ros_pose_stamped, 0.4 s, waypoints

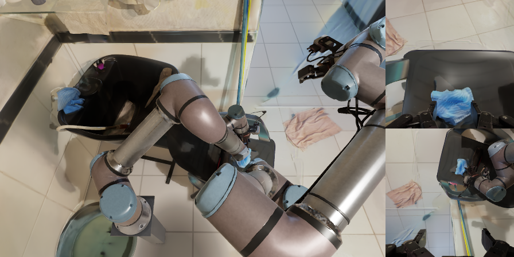R 373 -368 1119, 45 2 -90, 1 100 2, 88. L 418 -252 554, -9 -34 -93, -96 27 0, 56. Camera -189 37 1689, 54 2 -84, 1 -100 -2
right_pose: {position: {x: 0.3733, y: -0.3683, z: 1.1189}, orientation: {x: 0.006, y: 0.973, z: 0.010, w: 0.229}}
right_gripper: {position: 0.0876}
left_pose: {position: {x: 0.4178, y: -0.2522, z: 0.5537}, orientation: {x: 0.593, y: -0.784, z: 0.111, w: 0.144}}
left_gripper: {position: 0.0558}

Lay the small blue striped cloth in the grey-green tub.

left_pose: {position: {x: 0.3993, y: -0.2480, z: 0.5100}, orientation: {x: 0.357, y: -0.923, z: 0.081, w: 0.116}}
left_gripper: {position: 0.0873}
